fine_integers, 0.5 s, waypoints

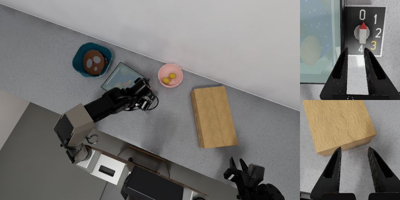R 259 -342 215, 75 14 -64, 18 -98 0, 39. L 366 156 176, 39 -7 -92, -19 -98 0, 24. Camera 204 38 907, 22 9 -97, 38 -92 0
25898,-34173,21473,-27696,-2498,-12883,3918,36556,15592,17573,30259,-2981,6347,2387

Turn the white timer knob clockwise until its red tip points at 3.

25896,-34175,21456,-27703,-2486,-12858,4050,37361,14242,15688,30326,-2996,6040,2370
